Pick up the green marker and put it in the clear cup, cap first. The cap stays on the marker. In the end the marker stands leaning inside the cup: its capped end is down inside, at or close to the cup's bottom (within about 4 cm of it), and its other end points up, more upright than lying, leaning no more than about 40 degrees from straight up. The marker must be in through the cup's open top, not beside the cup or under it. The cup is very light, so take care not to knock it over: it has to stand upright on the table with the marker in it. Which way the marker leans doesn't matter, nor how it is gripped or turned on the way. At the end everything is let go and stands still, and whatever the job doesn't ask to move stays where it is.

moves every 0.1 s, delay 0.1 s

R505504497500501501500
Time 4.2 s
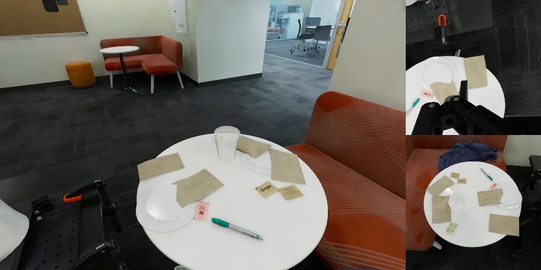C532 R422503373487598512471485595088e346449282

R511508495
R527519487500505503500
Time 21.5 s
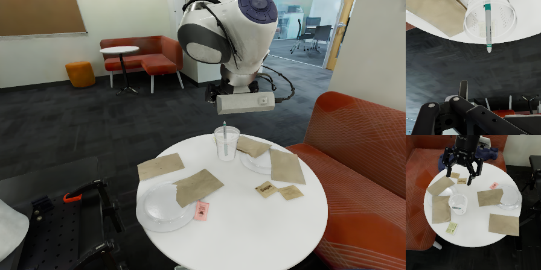C532 R515571404494577564400500492088e437453315

R502501502
R502501502
R502501502
R502501502
R502501502
R502501502
R502501502
R502501502
R502500502
R501500502
hold
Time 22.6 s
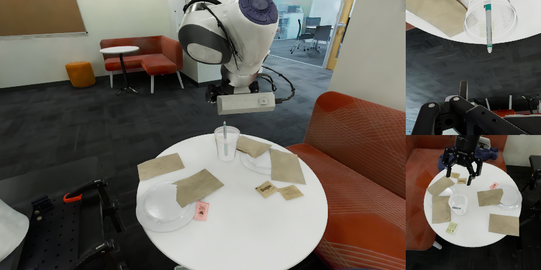C532 R515572404494577564400499492088e437453315

hold
hold
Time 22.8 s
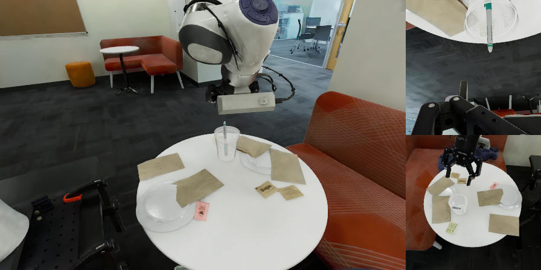C532 R515572404494577564400499492088e437453315

done
